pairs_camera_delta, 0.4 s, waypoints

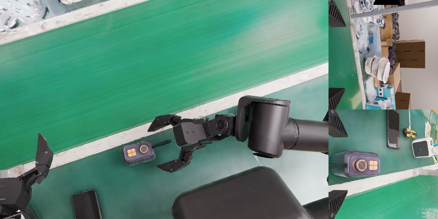R -31 112 901, -72 34 60, -26 -94 23, 97. L -337 49 727, -8 -87 49, 100 -7 4, 108. Camera 973, 0 -23 -97

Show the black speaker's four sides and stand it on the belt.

R: position x=-21 y=+11 z=+18 rotation rx=-0.1 ry=+0.1 rz=+0.0 grip=-21
